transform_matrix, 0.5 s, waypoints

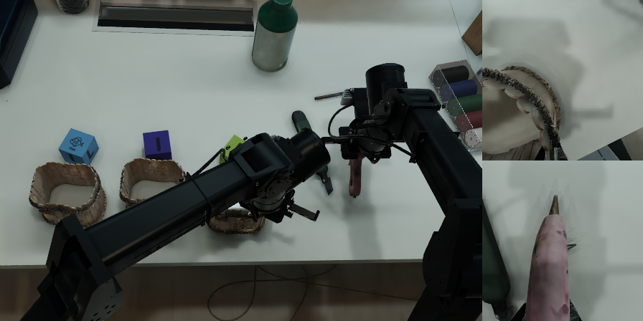R 427 -293 65, 23 0 -97, 4 -100 1, 21. L 303 -111 93, 19 -14 -97, -46 -89 3, 4. Camera 2 2 851, 45 -8 -89, -2 -100 8
right matrix: 0.971 0.044 0.234 0.427 0.045 -0.999 -0.001 -0.293 0.234 0.012 -0.972 0.065; gripper: 0.021
left matrix: 0.868 -0.457 0.193 0.303 -0.437 -0.889 -0.137 -0.111 0.234 0.035 -0.972 0.093; gripper: 0.004

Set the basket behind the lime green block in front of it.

right matrix: 0.968 0.027 0.250 0.429 0.029 -1.000 -0.004 -0.294 0.249 0.011 -0.968 0.057; gripper: 0.000
left matrix: 0.856 -0.464 0.228 0.309 -0.450 -0.886 -0.114 -0.107 0.255 -0.004 -0.967 0.088; gripper: 0.000
